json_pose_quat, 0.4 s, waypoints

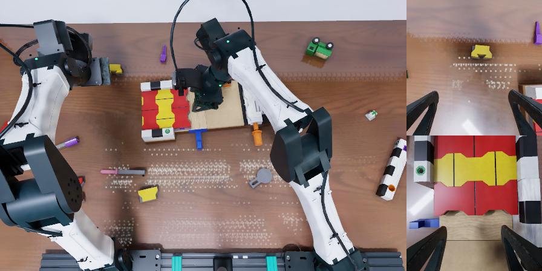R 427 70 89, -7 48 -88, 100 9 -3, 63. L 487 350 135, 53 5 -84, 7 -100 -2, 84. Camera 54 30 794, 35 2 -93, 0 -100 -2
{"right": {"position": [0.427, 0.070, 0.089], "rotation": [0.193, -0.656, -0.713, -0.157], "gripper": 0.063}, "left": {"position": [0.487, 0.350, 0.135], "rotation": [0.020, -0.960, -0.029, -0.279], "gripper": 0.084}}

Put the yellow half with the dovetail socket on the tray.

{"right": {"position": [0.427, 0.071, 0.106], "rotation": [0.192, -0.649, -0.716, -0.172], "gripper": 0.062}, "left": {"position": [0.523, 0.340, 0.097], "rotation": [0.006, -0.963, 0.004, -0.269]}}
